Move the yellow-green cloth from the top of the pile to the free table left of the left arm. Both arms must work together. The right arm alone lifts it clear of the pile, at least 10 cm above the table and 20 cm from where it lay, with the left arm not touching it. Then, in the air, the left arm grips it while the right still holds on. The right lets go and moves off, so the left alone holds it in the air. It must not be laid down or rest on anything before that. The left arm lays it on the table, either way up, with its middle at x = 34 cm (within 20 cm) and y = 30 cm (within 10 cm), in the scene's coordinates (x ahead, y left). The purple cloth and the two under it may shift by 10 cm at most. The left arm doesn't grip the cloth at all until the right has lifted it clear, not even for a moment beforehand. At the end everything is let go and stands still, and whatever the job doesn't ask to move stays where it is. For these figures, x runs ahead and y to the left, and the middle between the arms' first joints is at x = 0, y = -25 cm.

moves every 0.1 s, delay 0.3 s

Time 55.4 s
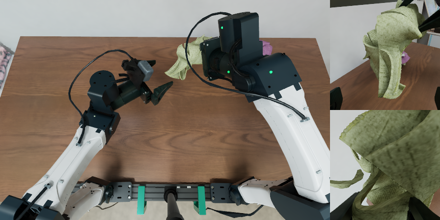C569 R529614340477567570524574437045 L500624329581509558558500419092

hold
hold
hold
L510499507
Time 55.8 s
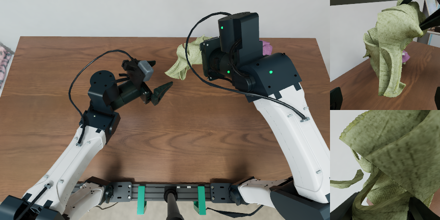C569 R529614340477567570524574437045 L500624329581509558558499419092

L520498513
L527499519
L527499521
L523498521
L520499519
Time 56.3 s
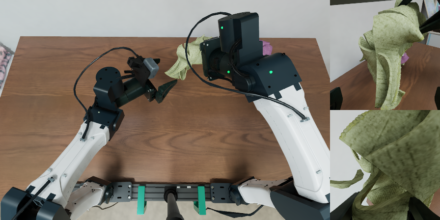C569 R529614340477567570524574437045 L504624331582510556557499418092

L516499516
L513499514
L507499509500498498460
L502498505500498498460
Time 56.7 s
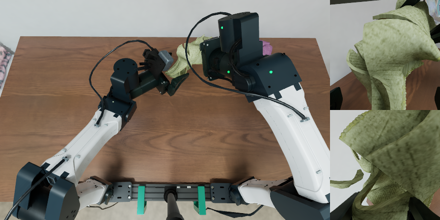C569 R529614340477567570524574437045 L513625337582511556557500418092

L498497504500498498460
R499505499 L494496507500496498460
R499505498 L494496507500496498460
R499505498 L494496507500496498460
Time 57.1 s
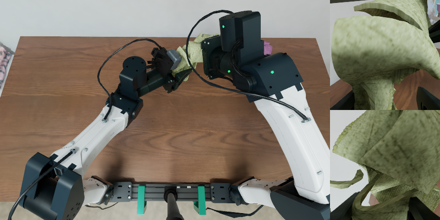C569 R530612340478566572523575438045 L518626338583511555555500416056

R499505499 L494496507500496498460
R499505499 L494497507500496499490
R499504499 L493497506500496499490
R499505499 L494497506500496499490
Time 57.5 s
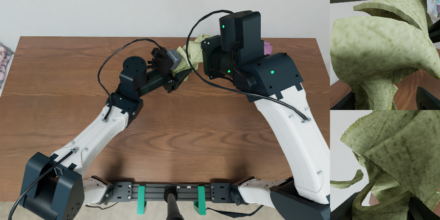C569 R530612340478566572523575438045 L518625338583511554555499416056

R499505499 L494497506500496499490
R499505499 L494498506500496500490
R499505499 L494498506501496500490
R499505499 L494498506501496500490
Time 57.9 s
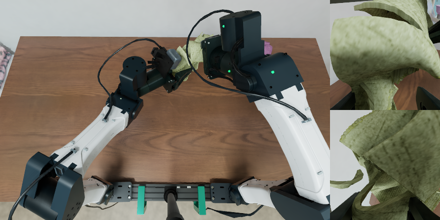C569 R530612340478566572522576438045 L518625338583510554555499416056

R499505499 L494498506501496500490
R499505499 L494498506501496500490
R499505499 L494498506501497500490
R499506499 L496499503500497500490
R499505499 L498500501500497500490
R499506499 L500500499500497500490
R499506499 L500500499500497500490
R499506499 L498500498500497500490
R498506498 L497500497
R498506498 L495500496
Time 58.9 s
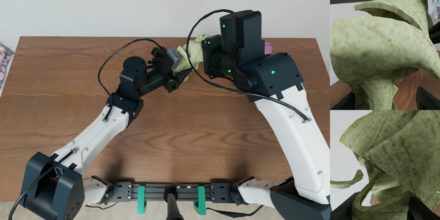C569 R530612341478565573522576438045 L518625338583510555555499417056

R498506498 L494500495
R498506499 L494500495
R498506498 L494500495
R498506498 L495500495
R498506498498499499490 L494500495
R498506498 L494500495
R498506499 L494500495
R498506499 L494500495
R498506499 L496500496
R500505499 L497500497
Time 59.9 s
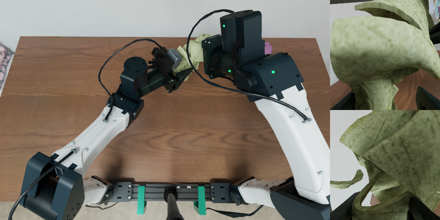C569 R530612341478565572522576438044 L518625338582510556556499417056

R501505500 L499500497
R502505500 L500500498
R502505501
R502504501
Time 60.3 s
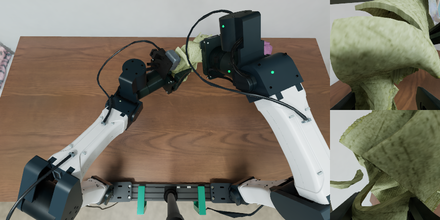C569 R529612340476565572522576438044 L517625337581510557558499418056

R502504501
R502504501 L502501497
R502504501 L503502495
R503504501 L504502494
R503503502 L505502494
R503503502 L505501495
R503503502 L505501495
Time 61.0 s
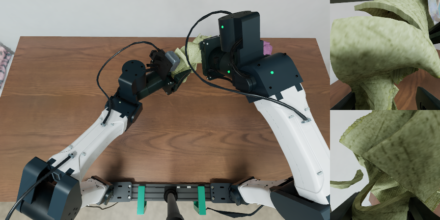C569 R528612340476566571523575438044 L517626337581511558558498419056

R502503502 L505500495
R502502502 L505500495
R502502502 L505499495
R502502502 L505499495
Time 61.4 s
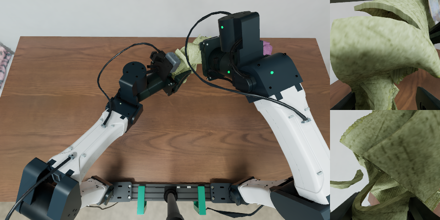C569 R528613339476567571523574437044 L517626336580511559559499419056

R501501502 L504499495
L504498496
L504498496
L504498496
L504498496
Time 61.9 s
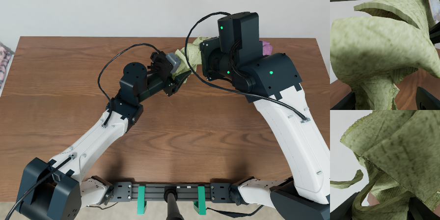C569 R529613339477567570523574437044 L517626336580511559559499420055

L503498497
L502498497
L502498497
L502498498
L502498498
L501498498
L501498498
L501498498
L501498498
L501498499
L502501500
L503503500
L502503500
L502504500
L502504500
L502504500
L503504500
L502503500
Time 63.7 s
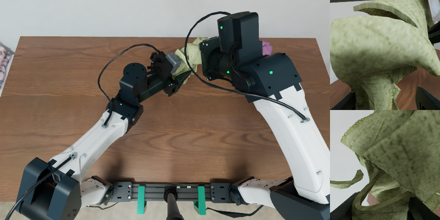C569 R528613339477567571524574437044 L517626336580510559559498420055

L502504500
L502503500
L503506502
L503508504
L503508503
L502507502
R498499499 L501506501
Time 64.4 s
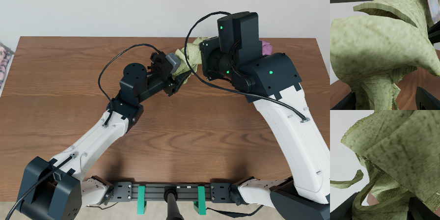C569 R529613340478567571524574438044 L517626336580509559559499419055

R498499499 L501506501
R498499499 L501506501
R498499499 L501505501
R498499499 L501505501
R498499498 L501505501
R498499498 L501504501
R498498498 L501503501
R498498498 L501503501
R498498498 L500503501
R498498499 L500503501
R498498499 L500503501
R498498499 L500503501
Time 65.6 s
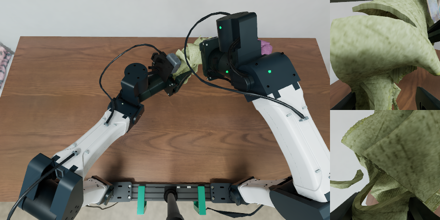C569 R529614340479568571524573437044 L518627337581509558558499419055

R499498499 L500502501
R499498499 L500502501
R499498499 L500502501
R499498499
R499497499
R498497499
R499497499
R499497499
R499497499
R500497499
R500497500
R500497500
R500497499
R500497499
R500497499500500500540
R500497498500500500540
R501496498501500500534
R503495497 L499496500
R505488490501501499500 L499495499
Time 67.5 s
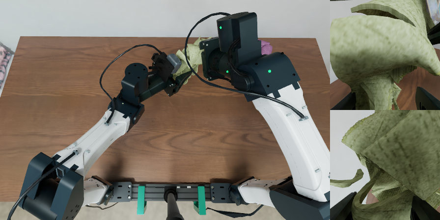C569 R529614340478568570524573436066 L518628337581510558558499419055

R507484483500503498500 L500495499
R516475471500505498500 L500495499
R523465464502508498500 L500496499
R540467463503510498500 L488498498502498503490
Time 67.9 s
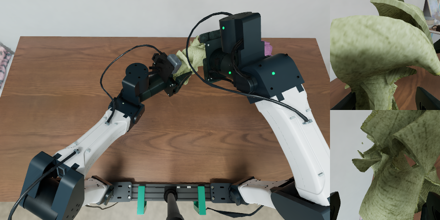C569 R529613338477568570523574436085 L518629337581511558558498419055

R551474466504511498500 L477500496502497506490
R555489474502511498505 L458502493502495512490
R553503479499510496505 L441503492504493515490
R539514486496506496500 L428508490505492520490
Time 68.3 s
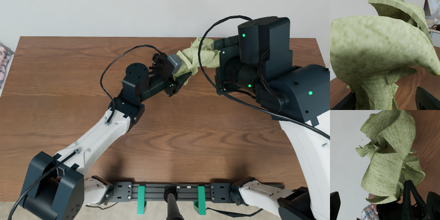C569 R537603325480567571518574435085 L518630337581513557558498419055

R527517490495502495500 L424513487505492523490
R515515495495499495500 L422516486505493524490
R507513498495498496500 L423515486506494525490
R503513500495498496500 L424517485505495526490
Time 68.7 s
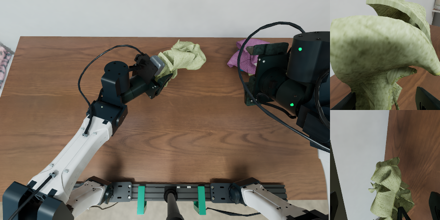C569 R553599318488564576509577437090 L499631335571527565566507425055

R502513500495499496500 L425517485505496526490
R503513500496499496500 L426514486506496526490
R503513501496499496500 L426512486506496527490
R503510501496500496500 L427510486505497527490
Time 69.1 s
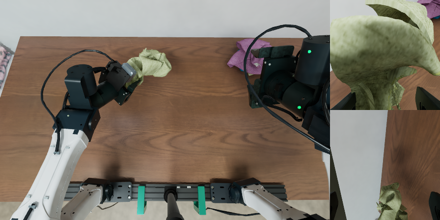C569 R555599317488564576509577437090 L471635331554543572570524433055

R502505501498500497500 L426509487505497527490
R501503502 L426506489505497528490
R501501503 L426504489505497528490
R502501503 L425506490504496528490
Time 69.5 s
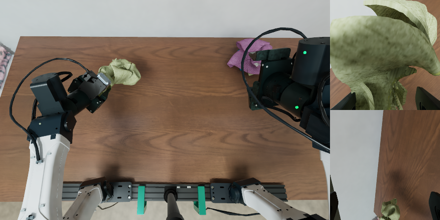C569 R556602316488567574512575434090 L445641327533555577568542440055

R502501503 L423510490502495527490
L422512490501494527490
L421513489500494527490
L423514487499493526490
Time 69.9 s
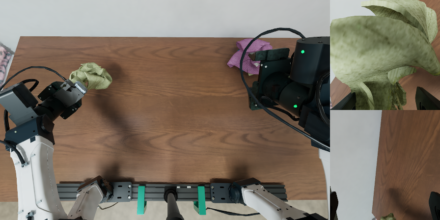C569 R556603317489567573513574434090 L420643323511558581559561448055

L425516486498493525490
L434516487497494521490
L443518487496494518490
L457516489497495513490
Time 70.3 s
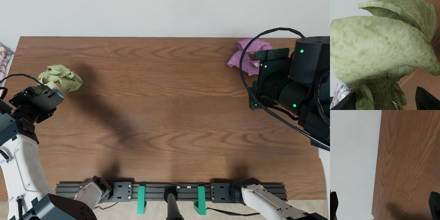C569 R556603317490568573513574434090 L394645321487555583544578455055

L467513490497496510490
L481512491497498505490
L489511493498498502490
L494508494
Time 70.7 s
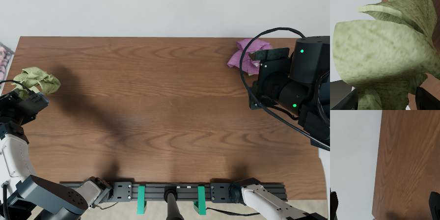C569 R556602317490567573513574434090 L376648318471551581530585457055

L496509494
L497510494498499498490
L497510494498499498490
L498510495
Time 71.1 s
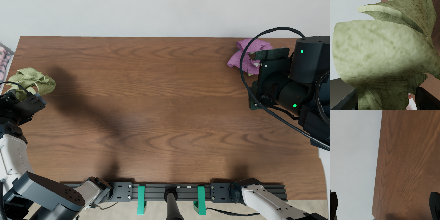C569 R556602317490567573513574434090 L373648318468550581526586457055

L500509496
L501507498
L502506499
L502505499
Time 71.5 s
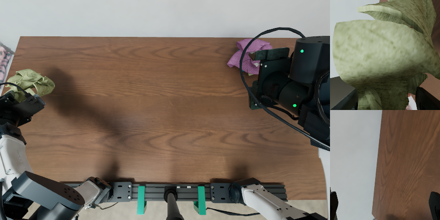C569 R556602317490567573513574434090 L372649317467551580527586457055

L502503499
hold
hold
hold
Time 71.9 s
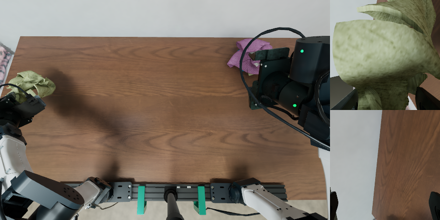C569 R556602317490567573513574434090 L372650316468552579528585456055

hold
hold
hold
hold
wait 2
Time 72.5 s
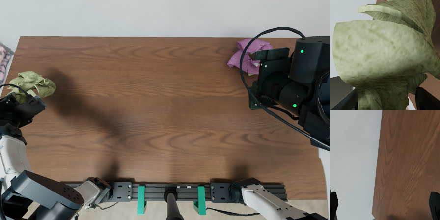C569 R556602317490567573513574434090 L372651316468552579528585456055

L495510498
L491520496
L484535493
L481544492
L483547492
L487547494
L492541497
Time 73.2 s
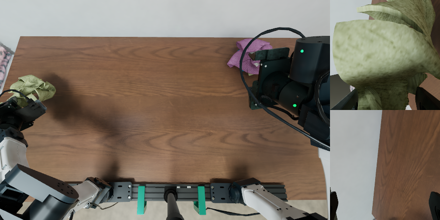C569 R556602317490567573513574434090 L368658314467552579529585456055

L495538498
L498533499
L499529499
L500523500
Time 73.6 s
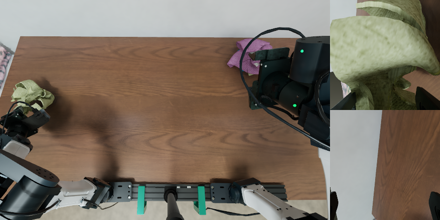C569 R556602317490567573513574434090 L363674312468552579529585456055

L500519500
L500511501500500500537
L500505501500500500537
L499500501501500501529
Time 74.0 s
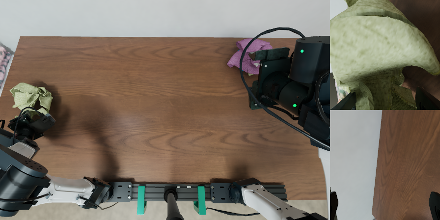C569 R556602317490567573513574434090 L363684312468552579529585456055

hold
hold
hold
hold
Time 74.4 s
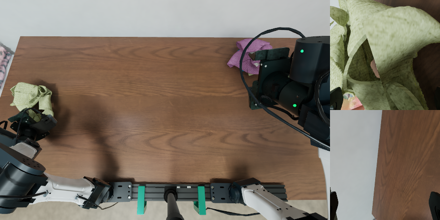C569 R556602317490567573513574434090 L363686312469552579529585456091

L505500489
L510500476
L515497463
L516487459501501504500
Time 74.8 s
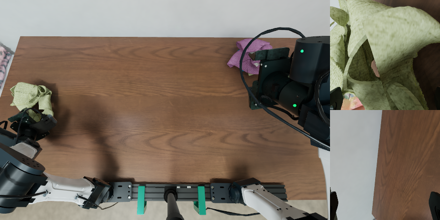C569 R556602317490567573513574434090 L363686311468552580529585456091

L518482458501502504500
L519476461502503505500
L514460471502504506500
L510449481502505506500
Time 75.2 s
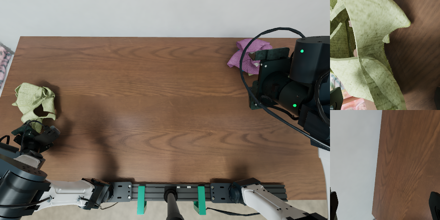C569 R556602317490567573513574434090 L368689298468554578534583456091

L504447490503505508500
L496448495503504511500
L492460499503503510500
L491471501502503508500
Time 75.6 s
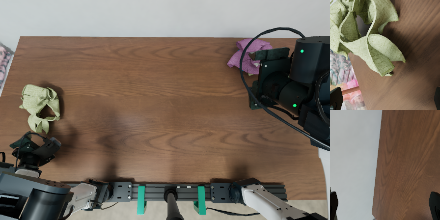C569 R556602317490567573513574434090 L375682286471556577537581455091

L492480502501502506500
L492482502501502506500
L491481502501502506500
L493484502501502506500
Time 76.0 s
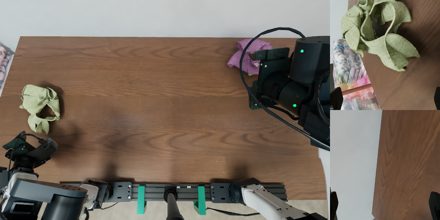C569 R556602317490567573513574434090 L376675285470553579534584457091

L496490501500501503500
L498495500
hold
hold
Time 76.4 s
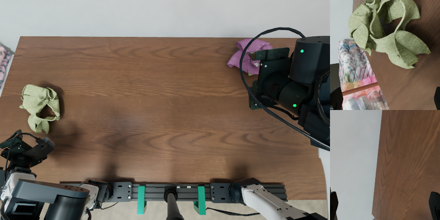C569 R556602317490567573513574434090 L374671286468551580530585457091

hold
hold
hold
hold
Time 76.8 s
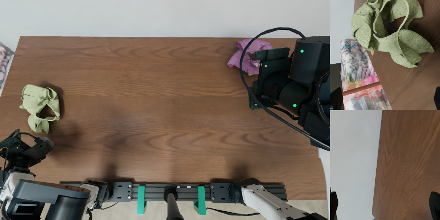C569 R556602317490567573513574434090 L374670286468551580529586457091

hold
hold
hold
hold
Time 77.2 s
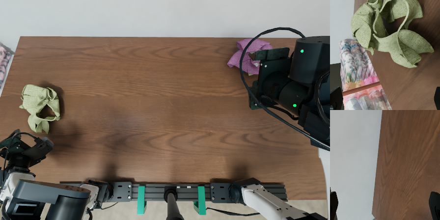C569 R556602317490567573513574434090 L374670286468551580529585457091

hold
hold
hold
hold
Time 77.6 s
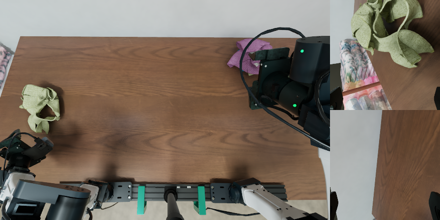C569 R556602317490567573513574434090 L374670286468551580529585457091

done
